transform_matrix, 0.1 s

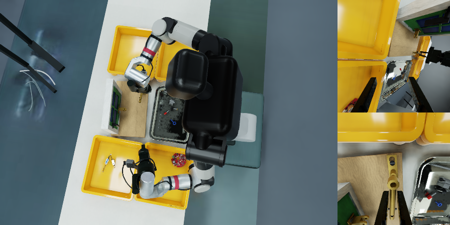R 350 -110 93, 0 0 -100, -100 4 0, 13. L 269 247 144, 23 -67 -71, 24 -67 70, 63. Camera 127 276 1457, 3 -20 -98, -99 -14 0
right matrix: -0.036 -0.999 0.005 0.350 -0.999 0.036 0.004 -0.110 -0.004 -0.004 -1.000 0.093; gripper: 0.013
left matrix: 0.944 0.237 0.232 0.269 0.331 -0.669 -0.665 0.247 -0.002 0.704 -0.710 0.144; gripper: 0.063

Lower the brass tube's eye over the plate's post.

right matrix: -0.035 -0.999 0.005 0.349 -0.999 0.035 0.004 -0.110 -0.005 -0.005 -1.000 0.091; gripper: 0.000
left matrix: 0.944 0.236 0.232 0.269 0.331 -0.669 -0.665 0.247 -0.002 0.704 -0.710 0.144
